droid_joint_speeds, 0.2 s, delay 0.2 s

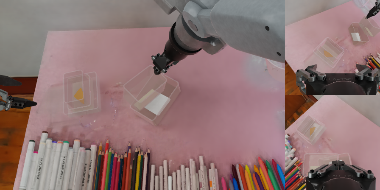R joints 21 64 -94 69 95 -27 -20, 519 -23 115, 4 49 -87, 75 -60 -30, 3. L joints -8 -23 74 -85 -74 24 28, 450 268 147, 21 -54 -81, -63 -71 31, 100. Camera 145 -205 871, 37 25 -89, 10 -97 -23

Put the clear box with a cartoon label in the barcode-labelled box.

[0.08, 0.11, -0.09, 0.08, -0.11, -0.11, 0.21, 1.00, -0.06, 0.01, 0.05, -0.11, 0.27, 0.05, -0.12, 0.01]
